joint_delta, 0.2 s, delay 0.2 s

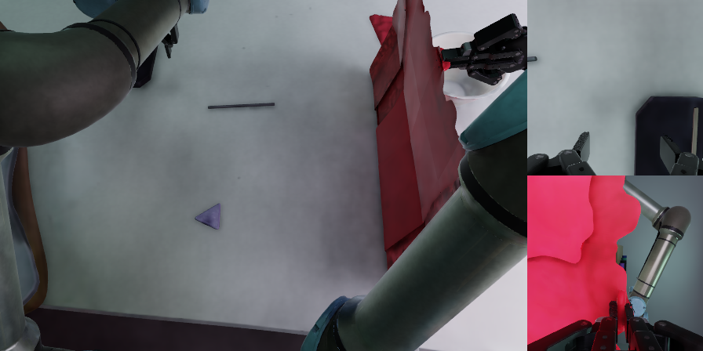R joints 50 -65 76 -26 -46 -80, 515 -243 345, -8 98 -17, -3 17 98, 9. L joints 87 -51 75 -114 -91 -5, 730 328 81, 0 0 -100, -5 100 0, 74. Camera 0 -6 867, 48 5 -88, 9 -100 0

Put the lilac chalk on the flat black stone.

R500500500500500500491 L385344747408500379501
